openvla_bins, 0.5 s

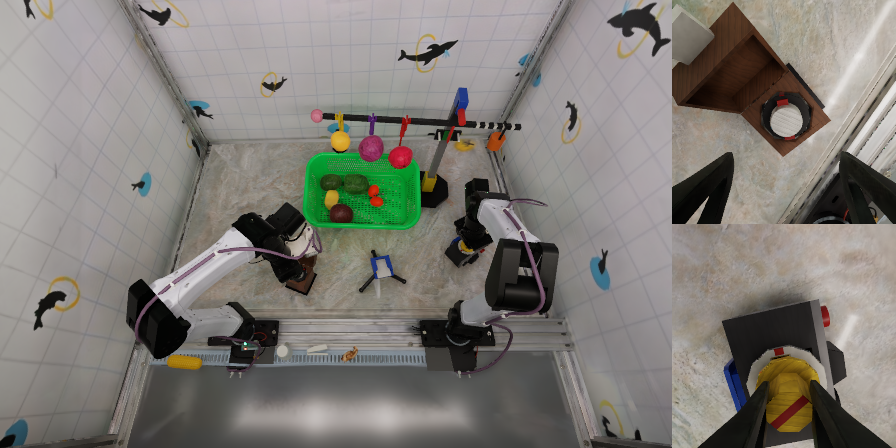R 410 57 962, 25 44 86, 38 78 -51, 24. L -123 117 875, 19 43 89, 44 77 -46, 65. Camera 945, -4 -50 -87

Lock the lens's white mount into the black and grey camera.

128 128 127 126 93 68 32 128 128 128 128 128 128 171
